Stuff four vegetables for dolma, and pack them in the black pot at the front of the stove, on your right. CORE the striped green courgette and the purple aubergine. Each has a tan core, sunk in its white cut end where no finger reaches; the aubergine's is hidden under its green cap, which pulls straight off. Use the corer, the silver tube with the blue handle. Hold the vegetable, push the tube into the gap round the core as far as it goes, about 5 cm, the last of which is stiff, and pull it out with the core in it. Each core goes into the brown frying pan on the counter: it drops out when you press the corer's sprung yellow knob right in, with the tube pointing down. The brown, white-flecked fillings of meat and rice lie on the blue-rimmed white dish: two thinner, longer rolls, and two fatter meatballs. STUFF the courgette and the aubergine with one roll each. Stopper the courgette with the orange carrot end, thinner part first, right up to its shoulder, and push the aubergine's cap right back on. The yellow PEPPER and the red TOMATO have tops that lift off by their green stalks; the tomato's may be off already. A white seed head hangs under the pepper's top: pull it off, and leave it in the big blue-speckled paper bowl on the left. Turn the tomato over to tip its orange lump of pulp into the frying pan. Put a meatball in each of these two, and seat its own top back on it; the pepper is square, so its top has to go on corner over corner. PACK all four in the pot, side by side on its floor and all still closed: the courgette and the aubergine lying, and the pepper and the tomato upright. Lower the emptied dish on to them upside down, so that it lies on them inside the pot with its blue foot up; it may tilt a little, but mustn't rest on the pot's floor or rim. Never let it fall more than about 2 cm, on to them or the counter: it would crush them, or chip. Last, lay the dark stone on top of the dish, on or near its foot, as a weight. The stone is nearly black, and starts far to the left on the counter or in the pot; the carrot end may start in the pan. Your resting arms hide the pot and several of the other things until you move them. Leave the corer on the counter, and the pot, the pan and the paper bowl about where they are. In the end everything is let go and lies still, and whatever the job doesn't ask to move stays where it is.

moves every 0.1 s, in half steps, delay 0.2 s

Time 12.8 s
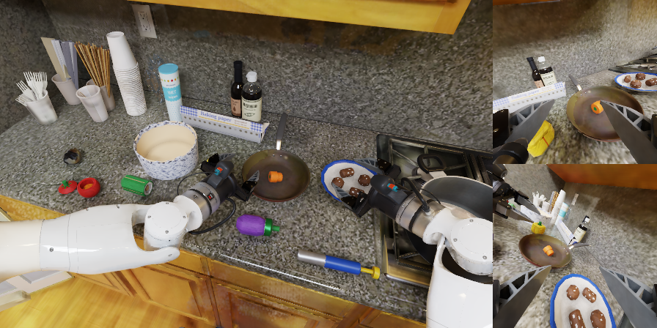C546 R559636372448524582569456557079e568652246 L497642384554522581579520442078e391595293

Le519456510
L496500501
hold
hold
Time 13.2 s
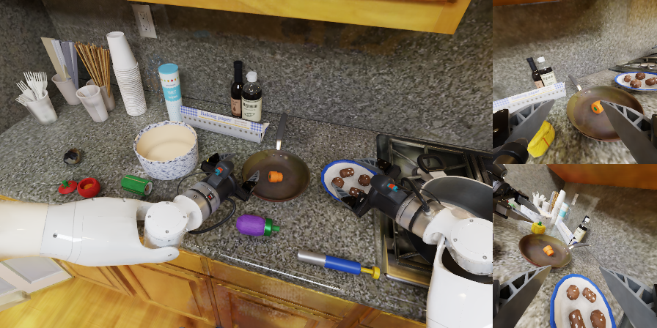C546 R559636372448524582569456557079e568652246 L497642384554523581578521442078e395585296

hold
hold
R494498489498494500460 L504504501496496499482
R485496479494490501460 L508508500492492500482
R477490462491482504472 L522512499486486501491
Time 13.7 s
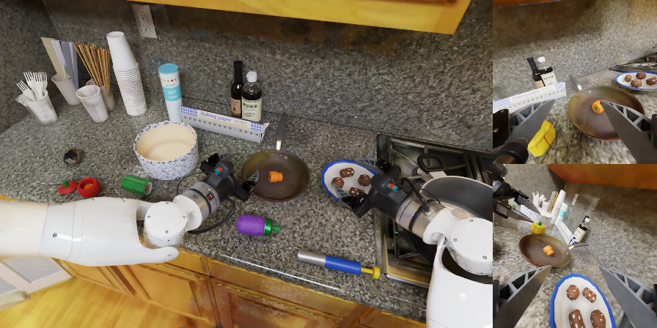C546 R559636371448525582569456558071e568652246 L497642384553523581579521442074e396584297

R467486450489474505491 L531518499478478501500
R468486446486474503500e554470486 L541516499475478499500
R468486446486474503500e562466482 L538514504477476499500
R472494447486474501500 L534516505477474499500
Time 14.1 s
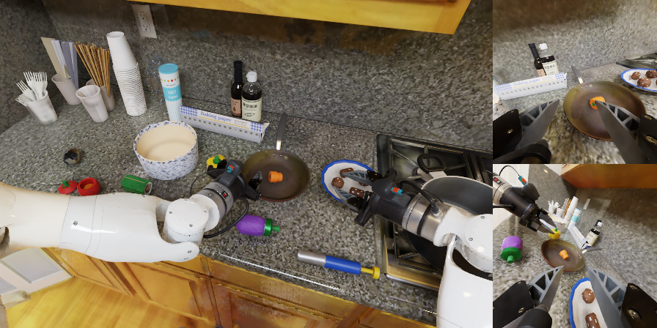C546 R551634361433528569559465572036e573649246 L501647384540537584587512453061e405583302

R470492447486474503500 L536518504475476499500
R469488453488476503500e536472494 L534518507475476499500
R472488457490480502500e541468491 L534516507475474499500
R479496462490482500500 L534516505477474499500
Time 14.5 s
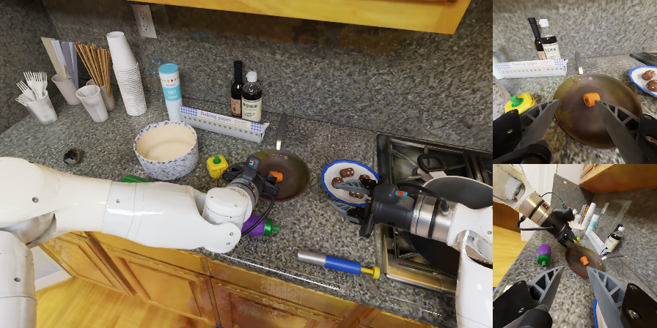C546 R544632350421532551545473585036e581643245 L508652384524553581595505469061e419583308

R480496465490484502500 L530512508481478498500
R488494480495490503500e525478494 L516508507487486499500
R492496483496492501500e528474490 L510506508489488498500
R494500483494492499500 L511510504488488501500
